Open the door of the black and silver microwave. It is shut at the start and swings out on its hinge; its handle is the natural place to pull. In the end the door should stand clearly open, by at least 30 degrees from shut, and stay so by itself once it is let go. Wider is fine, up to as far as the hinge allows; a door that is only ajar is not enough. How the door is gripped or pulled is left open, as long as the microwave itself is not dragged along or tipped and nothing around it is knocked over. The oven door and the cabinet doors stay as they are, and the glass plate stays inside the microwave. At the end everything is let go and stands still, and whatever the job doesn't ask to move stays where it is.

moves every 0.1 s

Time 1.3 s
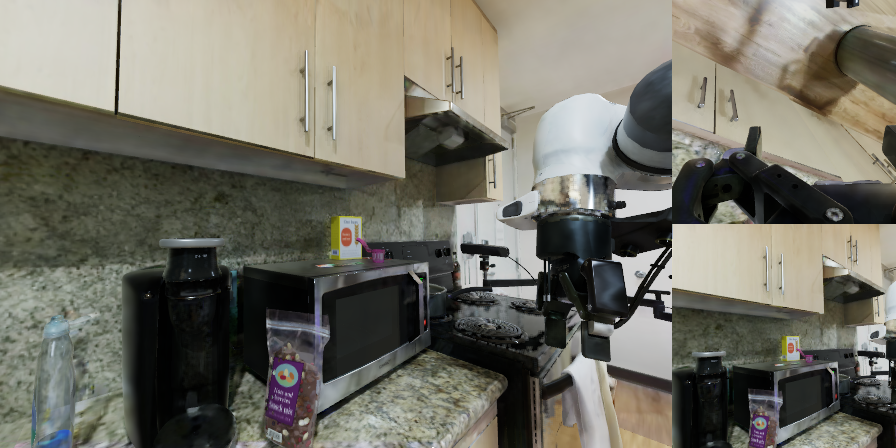C498 R571539333481596482472477407088e686473283

R502499515501502500500
R503498530503505501500
R504498539504506501500
R504498536503504500500
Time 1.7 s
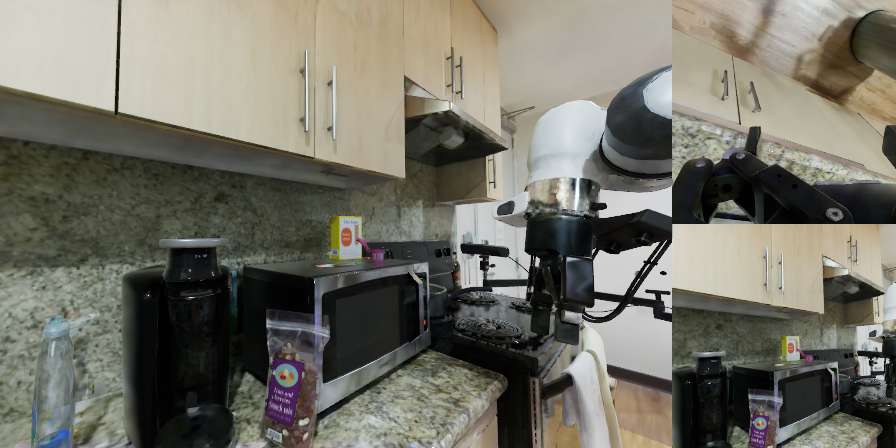C498 R572538344479597487465480408088e683471282

R503498535503504500500
R502498523502503500500
R502499523502503500500
R503498529503504501500
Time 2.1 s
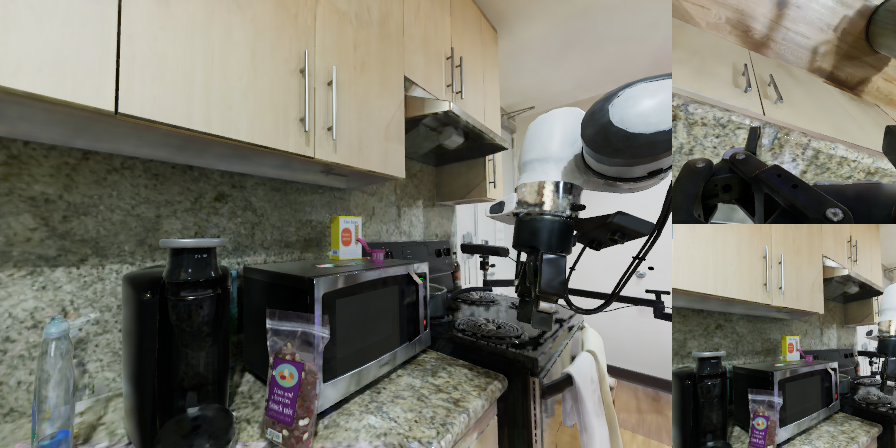C498 R573537353478597490461482409088e680468283

R503498539504505501500
R502499522502503500500
R501499521502503500500
R502497529503504500500
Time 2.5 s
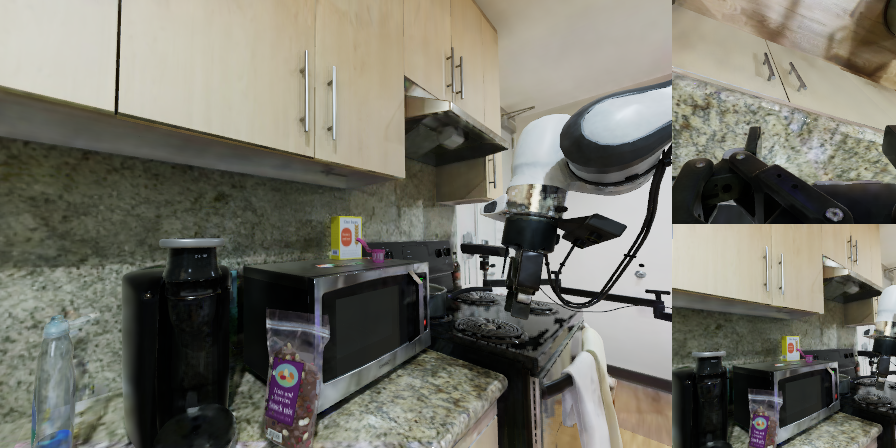C498 R574536367476597496455486412088e675464284

R503498540504505500500
R501499523502503500500
R501499521502503500500
R502497528503504501500
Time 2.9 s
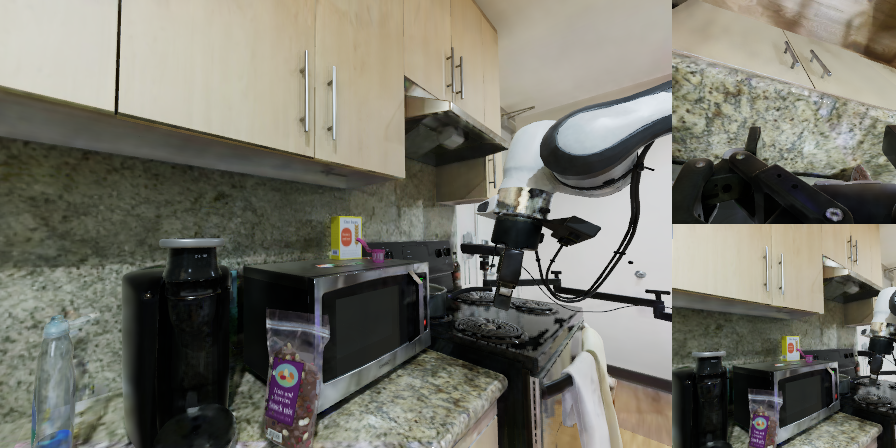C498 R575536376476597500451488414088e671461287

R502498539503505501500
R500500524502503500500
R500499522502503500500
R501497528503504500500
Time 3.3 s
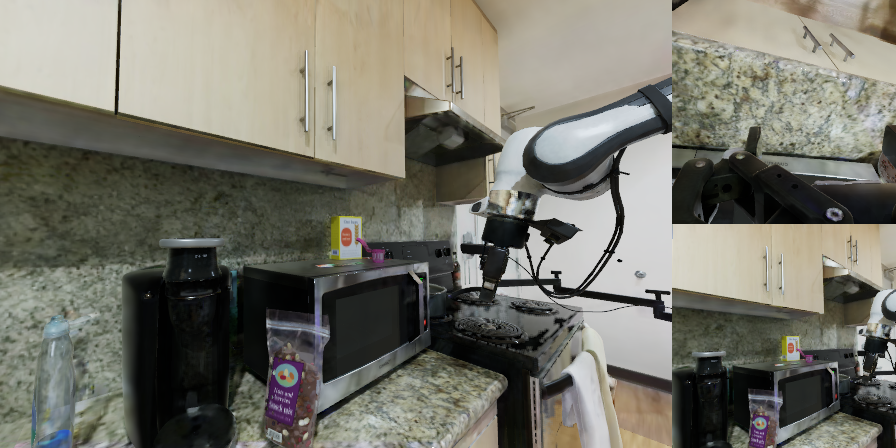C498 R575535388475597505446491417088e666457291

R503498539503505500500
R500500524502503500500
R498498522502503501500
R499497527503504501500
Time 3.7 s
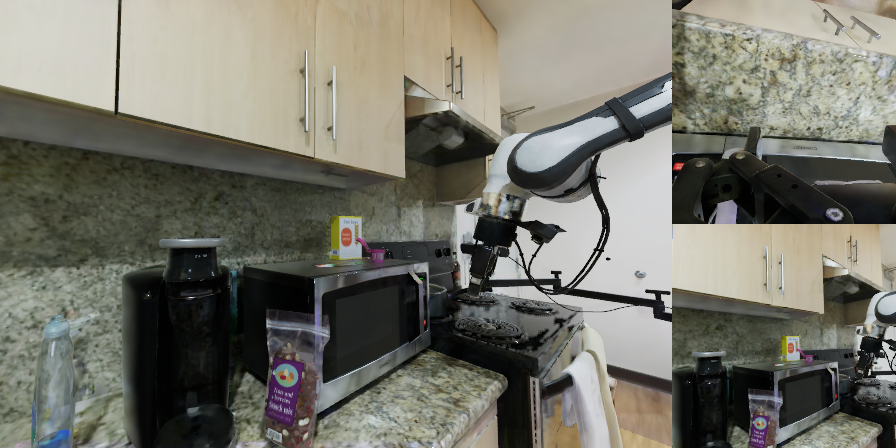C498 R576534401475596511440494420088e660454296

R500498539504505500500
R498500524502503500500
R497498522502503500500
R497497527502504501500
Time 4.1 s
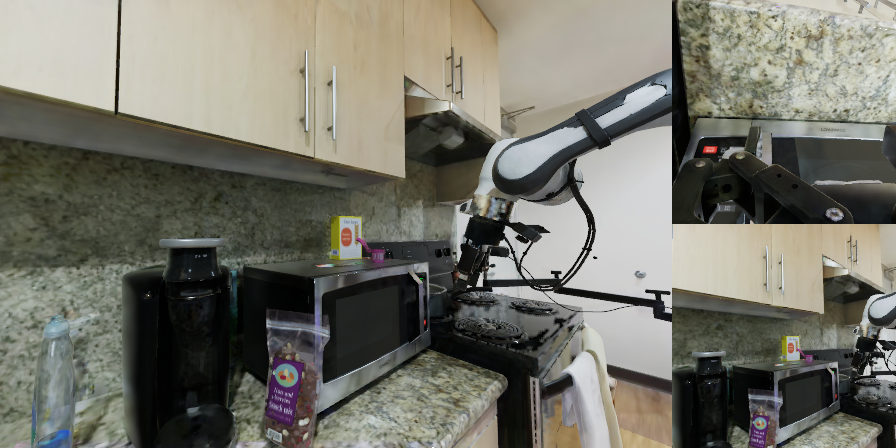C498 R575534411475596516436496423088e654452300

R496498536503505500500
R495501524502503500500
R494498516502502501500
R495498514
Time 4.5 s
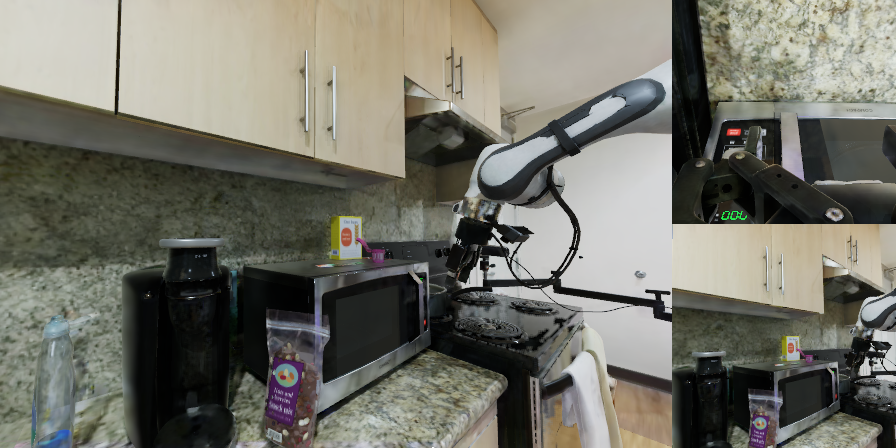C498 R574533422476595520432498427088e648450306

R493499517501502500500
R492501514501502500500
R494499511
R497499507501501501500
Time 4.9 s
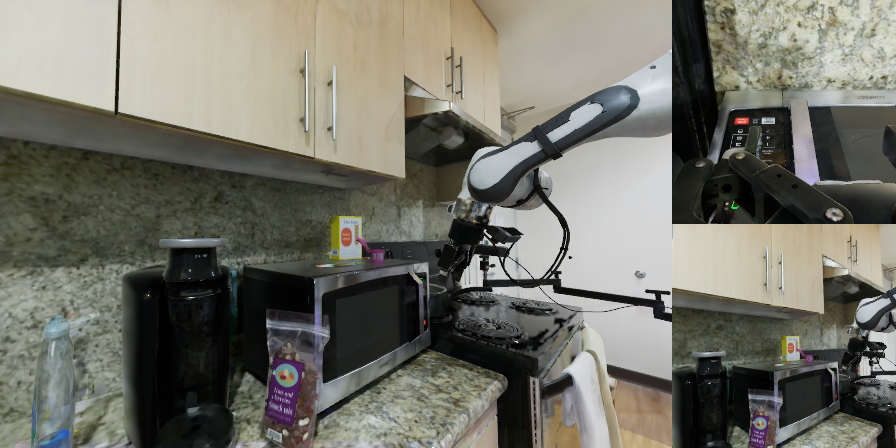C498 R572533428476594523429499429088e643450310

R497499508
R496500507501501500500
R496500508
R496499507501501500500
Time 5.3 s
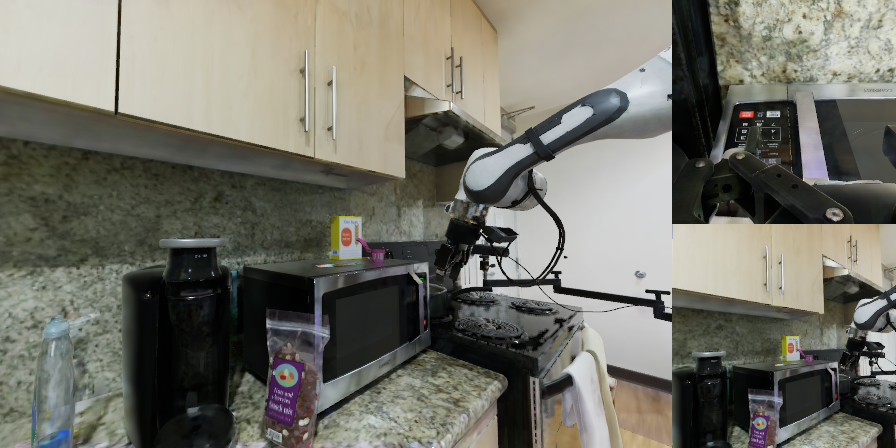C498 R571533430476594524429500430088e641450311

R497500505
R498500502
hold
hold
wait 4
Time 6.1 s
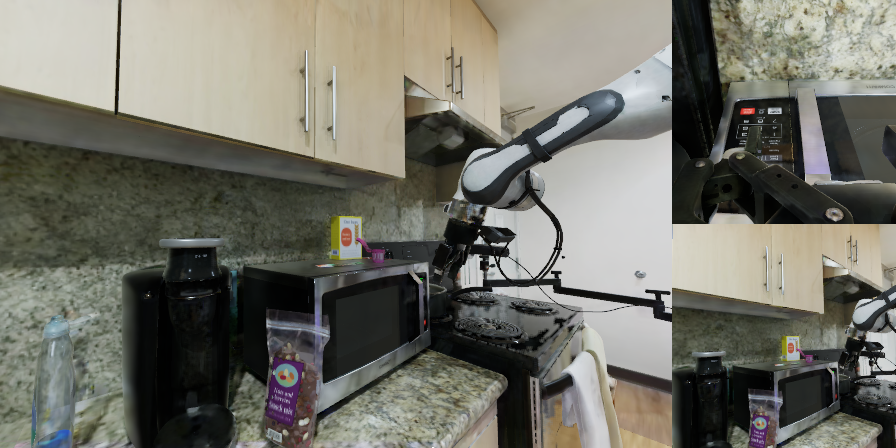C498 R570533431476594524428500430088e640450312

R491506508500500500476
R482513515500500500476
R485511513500500500480
R488508511500500500477
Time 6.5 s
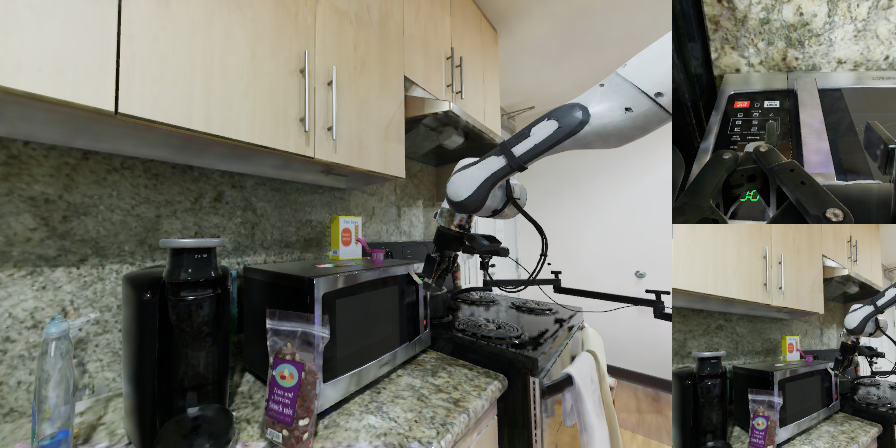C498 R565538436477594525428500431066e633450316

R491503509500500501487
R488507511500500500488
R488509510
R492504508500499500492
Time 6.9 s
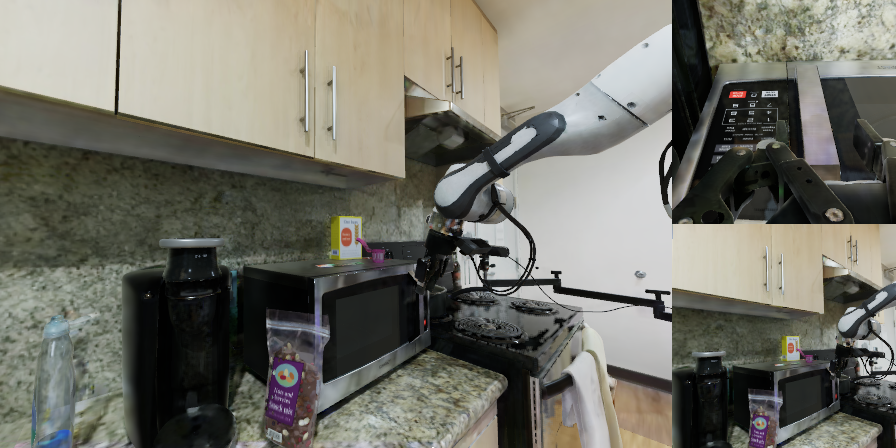C498 R560540440477594525428500431052e627451320

R496501506500499501492
R496502505500500501492
R495504504
R494503505
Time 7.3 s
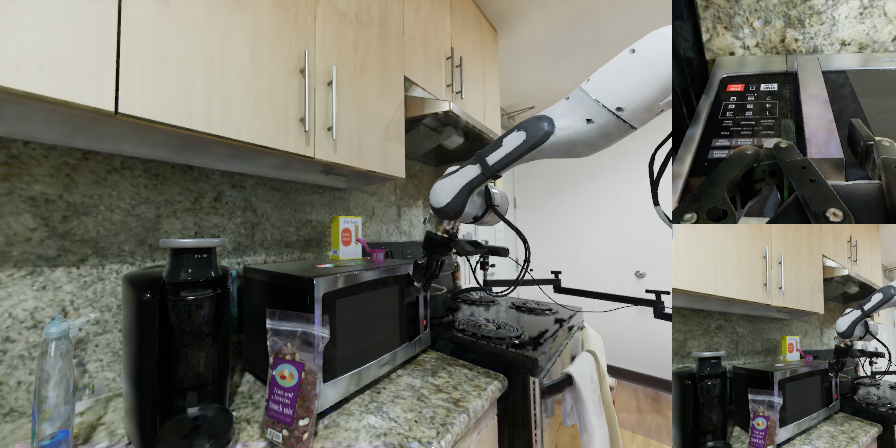C498 R559541442476594525428500431044e625451322

R495503505
R497502503
R499501501499500500489
R500500500500500500489
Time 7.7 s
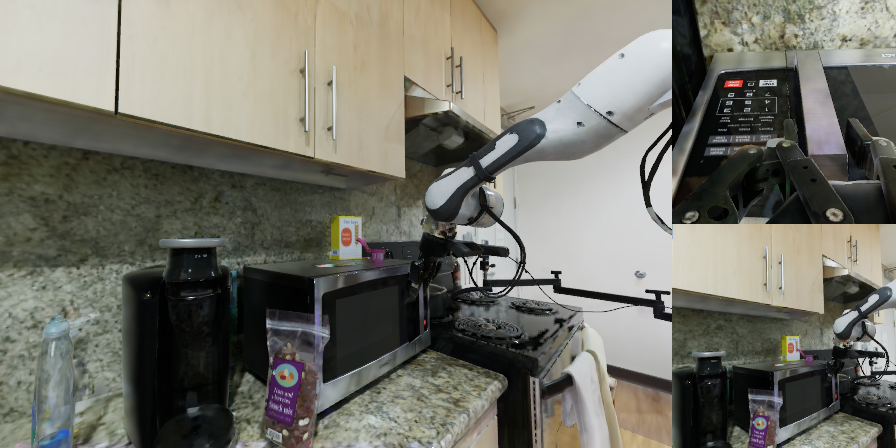C498 R557542443476594525428500431041e623452323

R501500500500499500486
R501501500500499499493
R501501499500500500486
R501501500500500500491
